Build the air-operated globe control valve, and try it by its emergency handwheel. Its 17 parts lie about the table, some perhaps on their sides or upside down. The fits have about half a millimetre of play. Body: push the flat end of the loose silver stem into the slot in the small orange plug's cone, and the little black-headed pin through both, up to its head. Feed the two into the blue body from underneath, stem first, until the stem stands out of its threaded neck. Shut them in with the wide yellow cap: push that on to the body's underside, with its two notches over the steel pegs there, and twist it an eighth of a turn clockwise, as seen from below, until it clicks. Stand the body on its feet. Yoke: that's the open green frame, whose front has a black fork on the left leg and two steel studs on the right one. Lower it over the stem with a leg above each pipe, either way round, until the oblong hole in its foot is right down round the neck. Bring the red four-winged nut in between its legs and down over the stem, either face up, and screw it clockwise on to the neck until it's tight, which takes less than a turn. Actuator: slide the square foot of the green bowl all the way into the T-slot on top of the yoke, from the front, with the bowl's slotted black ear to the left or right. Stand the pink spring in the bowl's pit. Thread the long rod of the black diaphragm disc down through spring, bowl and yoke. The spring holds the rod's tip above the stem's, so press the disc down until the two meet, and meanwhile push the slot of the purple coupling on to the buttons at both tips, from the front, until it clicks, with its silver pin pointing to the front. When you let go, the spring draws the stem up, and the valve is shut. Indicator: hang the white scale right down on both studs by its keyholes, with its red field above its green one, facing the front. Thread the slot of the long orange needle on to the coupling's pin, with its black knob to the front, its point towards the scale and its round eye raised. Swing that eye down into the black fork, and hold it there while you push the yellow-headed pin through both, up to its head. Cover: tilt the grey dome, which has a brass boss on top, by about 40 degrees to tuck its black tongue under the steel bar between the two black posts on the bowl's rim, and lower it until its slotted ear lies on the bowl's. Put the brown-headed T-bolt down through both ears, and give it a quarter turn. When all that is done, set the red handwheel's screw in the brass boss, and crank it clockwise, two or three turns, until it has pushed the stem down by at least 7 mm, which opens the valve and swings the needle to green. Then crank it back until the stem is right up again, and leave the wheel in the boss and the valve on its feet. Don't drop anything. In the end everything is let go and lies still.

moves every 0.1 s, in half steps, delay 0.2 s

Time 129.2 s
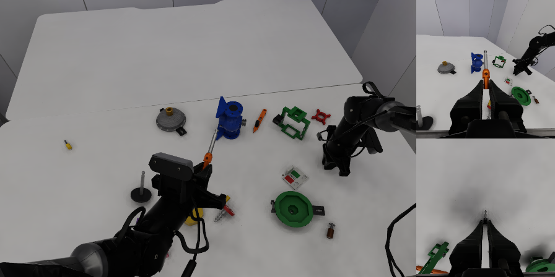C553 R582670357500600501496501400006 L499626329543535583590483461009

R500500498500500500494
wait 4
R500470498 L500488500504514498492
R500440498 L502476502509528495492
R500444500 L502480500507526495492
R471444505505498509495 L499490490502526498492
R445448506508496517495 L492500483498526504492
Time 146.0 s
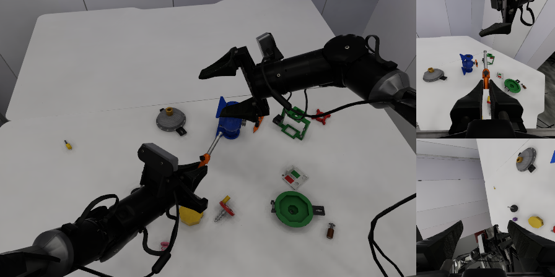C553 R502596352410542511541591491089 L497624328563534570577483439009

R519540566548488483500
R521546569548488481500
R521550569548488479500
R521552567546488479500
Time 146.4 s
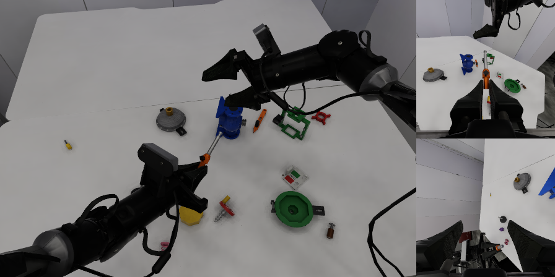C553 R504601360412546514548586518089 L497624328563534570577483439009

R523552569546486479500
R525556567546486479500
R525558565546484479500
R526560561547482477500
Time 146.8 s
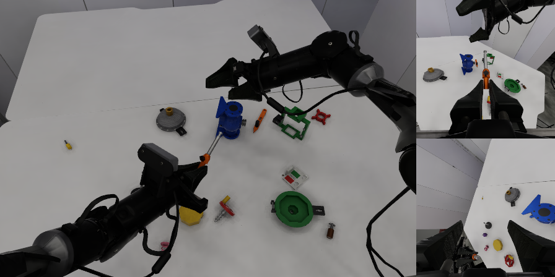C553 R507610370416552517553571546089 L497624328563534570577483439009

R526560559545482477500
R526562555545480477500
R527566551543480476500
R527568545540476478500
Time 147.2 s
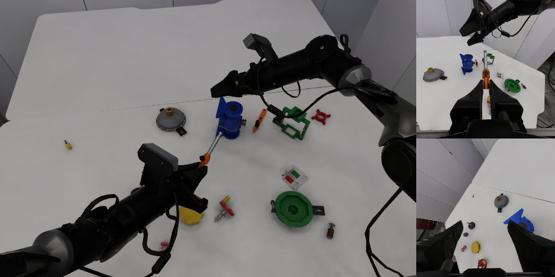C553 R509619376419556518553555565089 L497624328563534570577483439009

R530570543540476478500
R528572537539474478500
R529574533537472476500
R527570529535472477500
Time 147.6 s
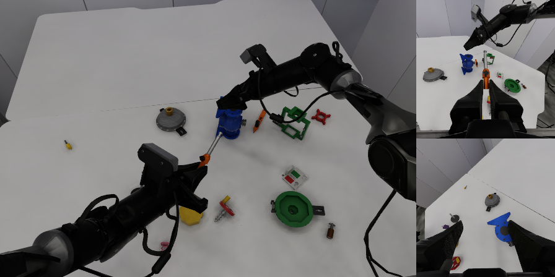C553 R512630381423561518546534582089 L497624328563534570577483439009

R526562525530474481500
R522552518524478484500
R517534514517486490500
R515528512513490491500
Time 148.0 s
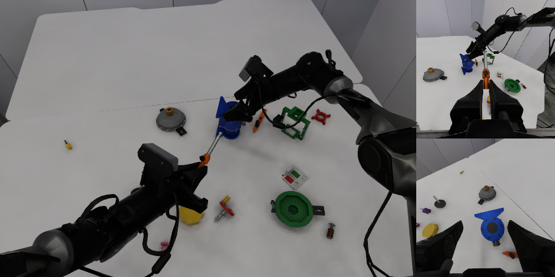C553 R516642385427567516533514593089 L497624328563534570577483439009

R515526512513490493500
R515526512511490493500
R515526512511492493500
R515524510509492493500
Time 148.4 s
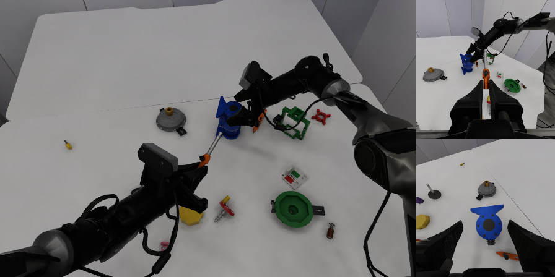C553 R517645385429568515527507596089 L497624328563534570577483439009

R513524507509492493500
R513524509509492493500
R513520507507494495500
R511514507504498496500
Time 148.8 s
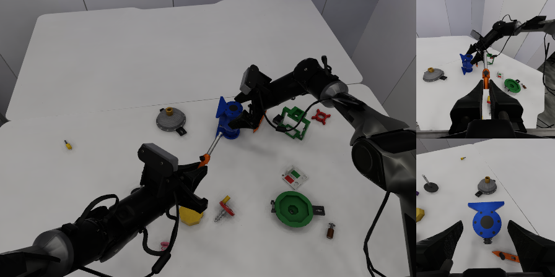C553 R518648386430570514523503597089 L497624328563534570577483439009

R510510505
R510508505
R510508505
R510508505
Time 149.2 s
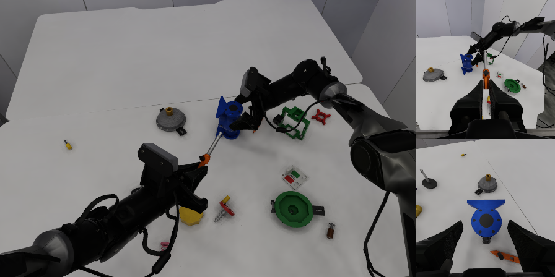C553 R518649386430570514521501598089 L497624328563534570577483439009

R510508505
R508506505
R504504504
R502504502
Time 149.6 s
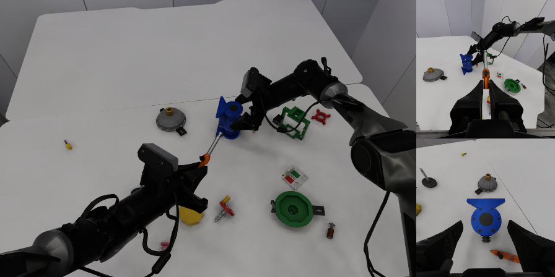C553 R519650386431571514521501598089 L497624328563534570577483439009

hold
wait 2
R496514504502500500486
R492522503502500500486
R490526503502500500493
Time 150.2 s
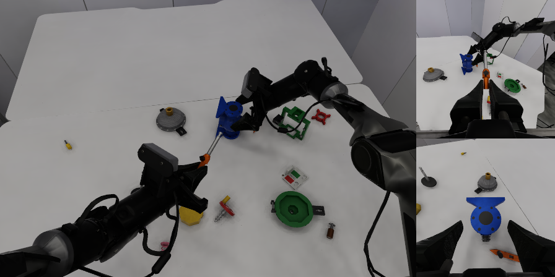C553 R519650386431571514521500598086 L497624328563534570577483439009

R488522501
R486516501
R484512500
R482512500
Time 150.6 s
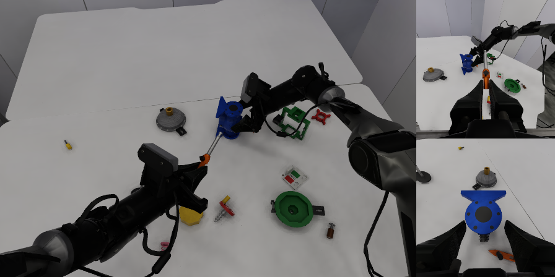C553 R520655387432572515521499598076 L497624328563534570577483439009

R480510500
R480506498
R482498498
R484492500
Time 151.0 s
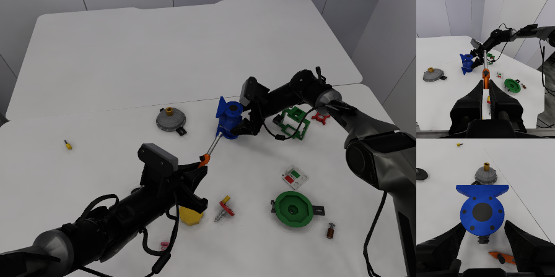C553 R519659387432572515521500598076 L497624328563534570577483439009

R484490498
R484490498
R488492501
R492492501
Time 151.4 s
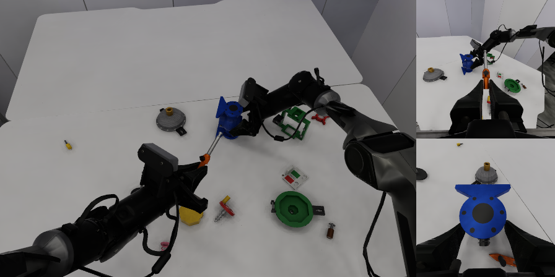C553 R518659387432571515521500598076 L497624328563534570577483439009

R496494502
hold
hold
hold
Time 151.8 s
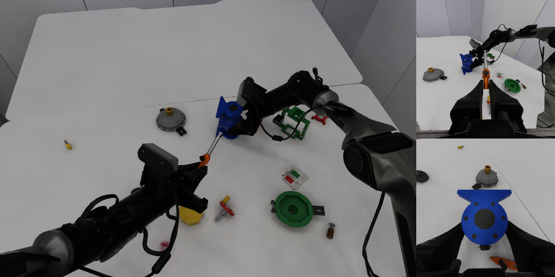C553 R517658387431571515521499598076 L497624328563534570577483439009

R500500500500500500460
R500500500500500500460
R500500500500500500460
R502500500500500500460
R500500500500500500460
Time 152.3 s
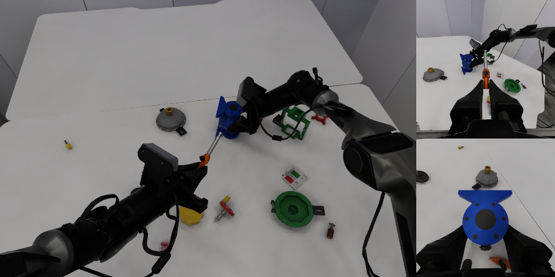C553 R517658387431571515521499598060 L497624328563534570577483439009

R502500500500500500460
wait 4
R514474497 L504498502509506509492
R527448495 L508496505520512518492
R525448495 L506494505518512518492
R518454498 L507488509524516521492
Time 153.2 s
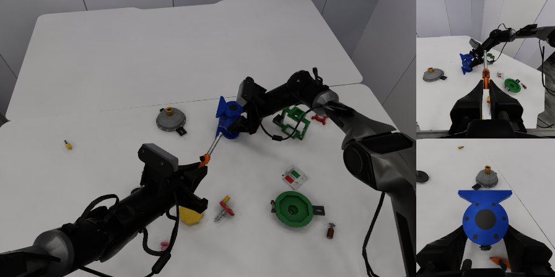C553 R518657387431571515521500598060 L497625327563535569576487437009

R510464501 L511484513528518521492
R504474498 L513484513534520526492
R504478498 L513482513537522528492
R504476498 L513480511537524528492
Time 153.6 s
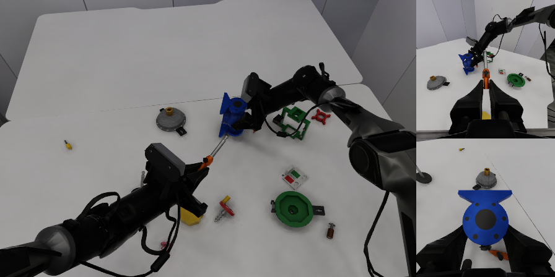C553 R520654387431571515521500598060 L498625328565535567570505429009

R504476498 L511480513537524526492
R504480500 L513482511537524526492
R504486500 L513482511537524526492
R502494500 L511482509537522526492
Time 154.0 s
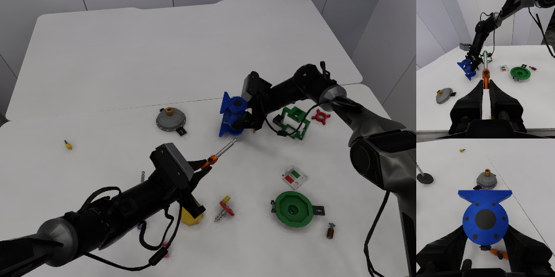C553 R520652386431571515520499598060 L499625329568535565559526424009

L511482509537522526492
R522488482496504500490 L509484509534520522492
R542476464492506499490 L509486509532520519492
R555468457490506501490 L507486509528518517492
